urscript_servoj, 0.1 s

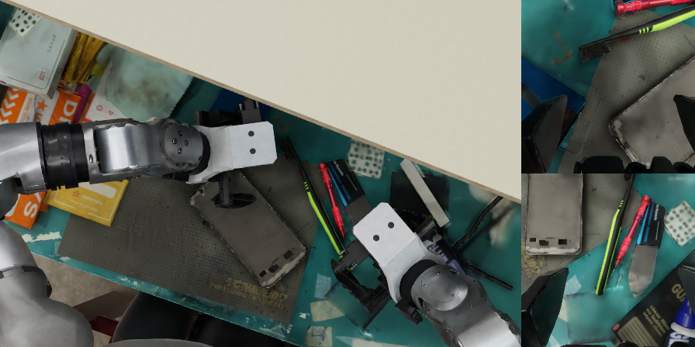R joints -30 -74 35 -36 64 51 10, 214 -104 97, 26 50 -82, 88 -48 -2, 80. L joints -62 59 -72 -15 -63 43 -8, 259 56 54, 20 -49 -85, -92 -39 1, 81. Camera 132 -7 891, 14 5 -99, 34 -94 0
servoj([-0.5314, -1.2944, 0.6078, -0.6360, 1.1150, 0.8897, 0.1720]) # right
rq_move(4) # right
servoj([-1.0841, 1.0317, -1.2503, -0.2579, -1.0927, 0.7583, -0.1437]) # left
rq_move(3) # left

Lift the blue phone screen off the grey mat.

rq_move(0) # right
servoj([-1.0402, 1.0056, -1.1410, -0.2278, -1.2548, 0.8261, 0.0692]) # left
rq_move(0) # left
